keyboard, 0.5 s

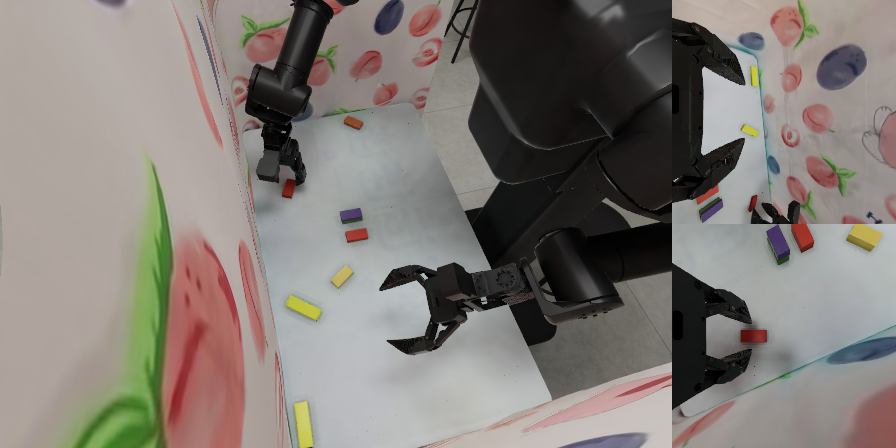R -143 928 651, 0 100 -1, -98 0 20, 52. L 77 730 197, -83 56 -5, -9 -3 100, 95. Camera 972, 0 88 48, 100 0 0

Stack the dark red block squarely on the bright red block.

R> f1 x1
